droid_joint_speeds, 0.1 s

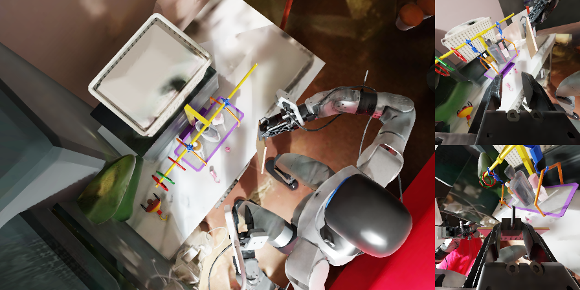R joints -7 -61 17 -21 92 29 17, 252 -84 178, 47 82 -33, 48 -55 -68, 32. L joints 39 31 13 -24 -9 -32 -44, 167 132 164, 69 -70 -18, -70 -59 -40, 29. Camera 246 141 1170, 8 -11 -99, -78 -63 0

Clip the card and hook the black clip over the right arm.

[0.21, -0.31, -0.33, -0.06, 0.00, -0.09, -0.25, 1.00, -0.23, 0.47, 0.19, -0.08, 0.03, 0.44, -0.13, 0.65]
